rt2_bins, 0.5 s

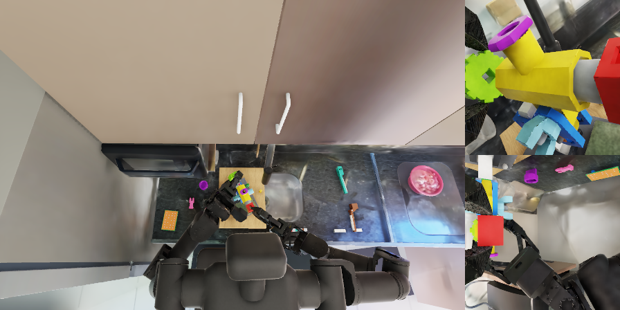R 288 -43 213, 58 82 -1, 1 0 100, 40. L 447 38 208, 75 -28 -60, -33 63 -70, 66. Camera 77 58 1347, 39 -1 -92, 0 -100 1

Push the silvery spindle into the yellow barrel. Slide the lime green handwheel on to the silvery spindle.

0 129 130 129 128 128 128 255 128 128 128 128 128 128 188
